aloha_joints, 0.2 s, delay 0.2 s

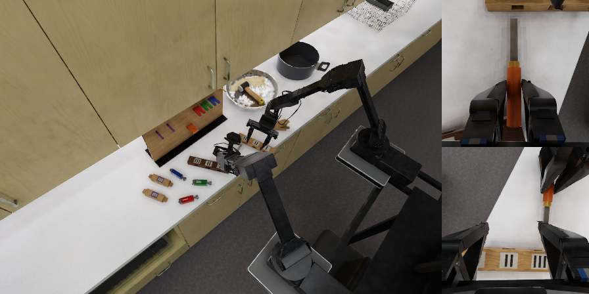R joints 18 39 14 -127 -44 43, 393 -59 98, -3 57 -82, 93 32 18, 64. L joints -19 50 4 -64 32 113, 445 32 35, 12 -56 -82, -98 -22 0, 18. Camera 85 525 1132, 35 -39 -86, -75 -67 0
[-0.340, 0.869, 0.067, -1.114, 0.557, 1.970, 0.27, 0.306, 0.672, 0.239, -2.210, -0.760, 0.745, 0.99]

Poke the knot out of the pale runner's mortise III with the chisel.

[-0.341, 0.876, 0.065, -1.109, 0.557, 1.967, 0.05, 0.157, 0.882, -0.074, -2.270, -1.010, 0.833, 1.00]
